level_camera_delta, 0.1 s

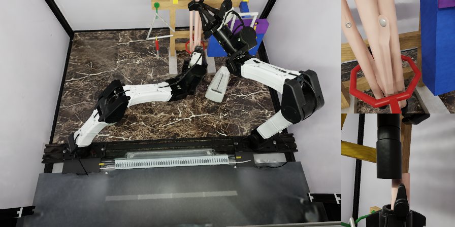R 112 471 601, -64 -41 65, 72 -5 69, 17. L 115 695 559, 24 18 95, 97 3 -25, 51. Camera 878, -1 92 38, 100 1 0

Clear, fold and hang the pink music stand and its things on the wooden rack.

R504493497506497504483 L500500500500500500459
